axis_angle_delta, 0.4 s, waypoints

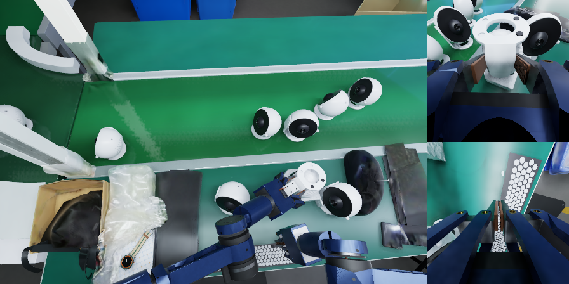R 340 -210 65, -1 3 -100, -97 -26 0, 2. L 500 -268 119, 35 -70 -63, -89 -46 1, 44. Camera 367 1 780, 40 -2 -92, -3 -100 1

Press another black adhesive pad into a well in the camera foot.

right position: 8.7 -9.0 9.4; rotation: -0.37 0.89 0.26 0.5; gripper: 0.0
left position: 0.0 0.0 0.0; gripper: 3.8
